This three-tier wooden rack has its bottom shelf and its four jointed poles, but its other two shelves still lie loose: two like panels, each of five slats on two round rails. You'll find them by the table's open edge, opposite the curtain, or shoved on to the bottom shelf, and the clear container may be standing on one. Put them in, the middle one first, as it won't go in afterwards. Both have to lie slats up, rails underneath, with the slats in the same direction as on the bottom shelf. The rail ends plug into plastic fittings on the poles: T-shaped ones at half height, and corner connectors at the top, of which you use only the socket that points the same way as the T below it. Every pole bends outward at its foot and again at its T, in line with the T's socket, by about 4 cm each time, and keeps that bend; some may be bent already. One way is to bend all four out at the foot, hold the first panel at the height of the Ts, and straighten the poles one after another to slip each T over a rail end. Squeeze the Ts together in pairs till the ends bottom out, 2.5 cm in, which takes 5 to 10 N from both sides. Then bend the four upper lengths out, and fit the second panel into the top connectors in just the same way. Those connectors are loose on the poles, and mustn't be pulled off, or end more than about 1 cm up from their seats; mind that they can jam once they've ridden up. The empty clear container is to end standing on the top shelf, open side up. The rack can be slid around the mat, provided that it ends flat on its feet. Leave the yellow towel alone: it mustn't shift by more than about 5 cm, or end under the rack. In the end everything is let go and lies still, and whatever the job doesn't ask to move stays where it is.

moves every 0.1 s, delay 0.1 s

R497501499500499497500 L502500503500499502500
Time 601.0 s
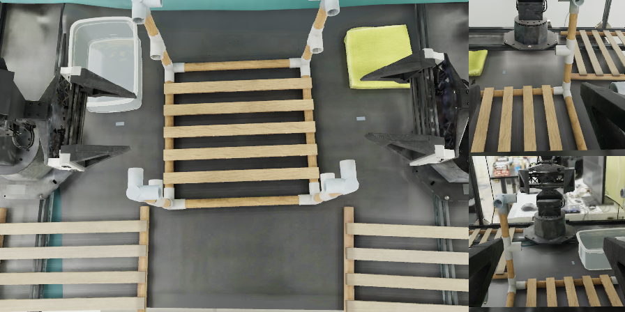C579 R542620291401489502502502600078 L459632291600506496496500400078

R495502497500499495500 L505500506500498505500
R489502495501498489500 L511498513500496510500
R484501492501497485500 L516495520500493514500
R482501490501497482500 L518496526500492517500
R481501489501496481500 L518495528500492518500
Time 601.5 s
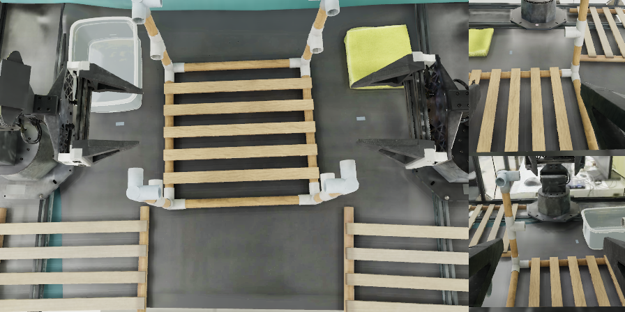C579 R538623289400508498499502600078 L463634295597524502501502400078

R482502488501496480500 L518495530500493519500
R482501487501497480500 L518494531499493519500
R483501487501497480500 L517494532498493519500
R484500487502497480500 L517493532499494519500
R485500488502497480500 L515493535499495519500
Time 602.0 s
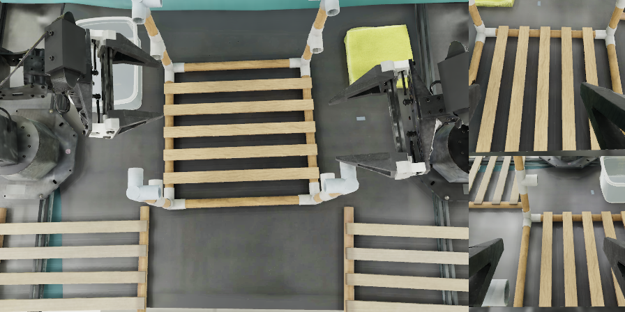C579 R531626284409540494494502600078 L470635307584554510509504401078

R485499487502498481500 L515493536499495519500
R486500486502498481500 L513493538498496519500
R487500486502498481500 L513493539498497519500
R488500486502499481500 L510494540498497519500
R489501486502499480500 L509493540497497518500
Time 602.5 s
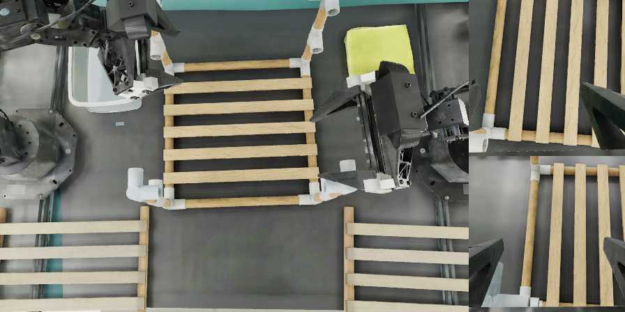C579 R526630278425566492491501600078 L476636321563577512511506401078

R491502486502499481500 L505494539497498518500
R493503487502499481500 L501494539497498518500
R496503486502500481500 L495496536497498518500
R498505487502500481500 L491497533497499518500
R501505488502500481500 L483498528497500517500
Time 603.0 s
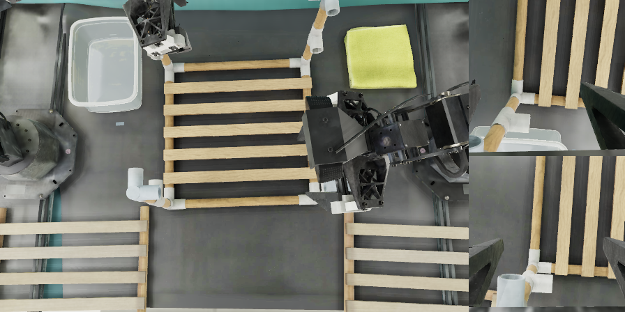C579 R523635272451587495489500599078 L477639336535594508511504401078

R504504488502500482500 L476498522496501517500
R511504490502501482500 L470497514497501515500
R515503491502502482500 L466496508497502514500
R521501495501503484500 L468494502498502511500
R523499498500503487500 L472493500499502508500
